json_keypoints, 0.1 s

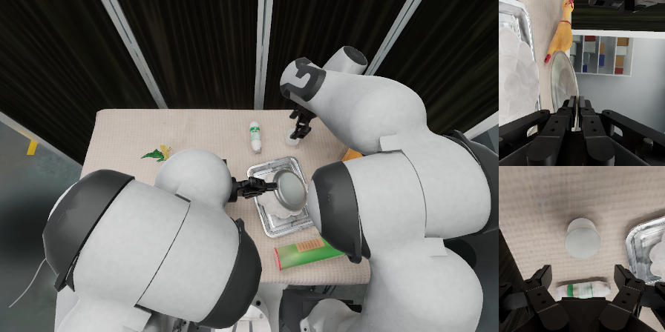R 605 -133 97, -4 30 -95, -100 0 4, 75. L 370 -60 133, 16 -98 -12, 5 -12 99, 4. Camera 117 -1 893, 39 1 -92, 5 -100 1
{"right": {"points": [609.7, -170.0, 210.9, 652.3, -133.4, 94.7, 557.3, -133.5, 98.7]}, "left": {"points": [350.3, 57.4, 148.3, 370.8, -61.4, 145.5, 369.4, -58.6, 121.3]}}

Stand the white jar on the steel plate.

{"right": {"points": [603.7, -177.0, 203.4, 650.2, -144.7, 87.4, 555.2, -149.1, 87.1]}, "left": {"points": [360.5, 54.2, 140.5, 378.6, -64.8, 136.2, 378.3, -62.4, 115.9]}}
